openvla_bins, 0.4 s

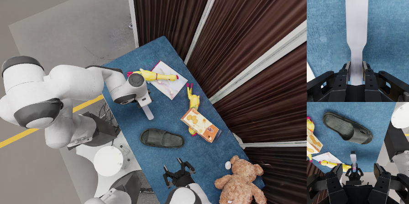R 89 290 832, -33 -37 87, -88 44 -15, 60. L -77 -17 1116, 0 25 97, -87 47 -12, 21. Camera 1162, 1 -25 -97

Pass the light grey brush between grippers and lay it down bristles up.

127 117 134 151 117 131 180 140 140 98 91 149 123 0
